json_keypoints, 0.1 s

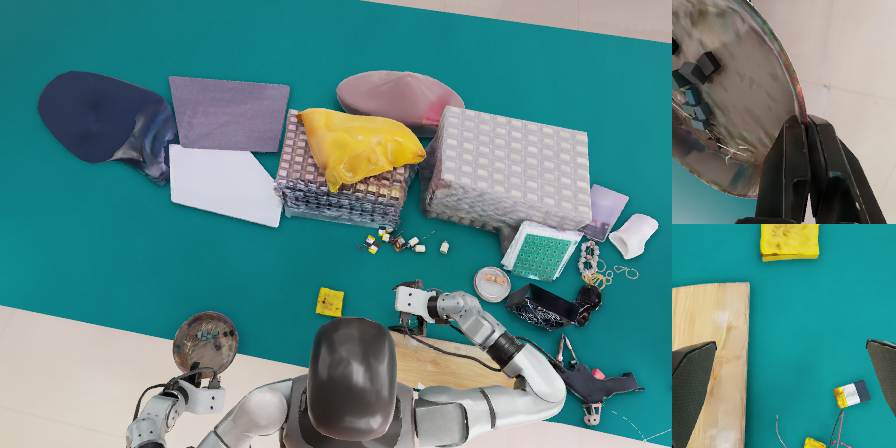R 209 -93 97, 6 66 -75, 100 -8 0, 81. L 24 334 47, 38 -4 -92, -92 8 -38, 2. Camera 32 39 1017, 37 2 -93, 9 -100 1
{"right": {"points": [201.9, -172.8, 186.4, 158.3, -89.0, 96.8, 259.0, -97.5, 96.8]}, "left": {"points": [-22.2, 339.3, 158.3, 13.5, 335.4, 43.2, 33.5, 333.6, 51.6]}}

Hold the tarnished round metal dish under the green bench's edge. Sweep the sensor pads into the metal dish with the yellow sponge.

{"right": {"points": [202.5, -174.3, 187.0, 159.0, -90.2, 97.5, 260.3, -99.3, 97.4]}, "left": {"points": [38.3, 336.7, 158.7, 75.9, 338.2, 44.3, 94.3, 339.3, 52.1]}}
